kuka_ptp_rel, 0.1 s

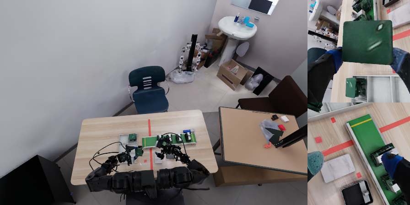R joints 10 46 -35 109 28 24 -38, 275 -55 185, 42 58 -70, 89 -42 18, 81. L joints -15 -62 57 87 15 -1 -37, 255 108 168, 40 -84 -36, -68 -1 -73, 61. Camera -148 -29 1396, 57 -1 -82, -7 -100 -3

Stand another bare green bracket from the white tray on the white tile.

R: PTP_REL {A1 0.17, A2 1.84, A3 -0.38, A4 -0.37, A5 -3.74, A6 4.09, A7 6.72}
R: GRIP(81.6)
L: PTP_REL {A1 -3.70, A2 1.44, A3 1.16, A4 -1.35, A5 6.56, A6 0.18, A7 -3.68}
L: GRIP(19.1)
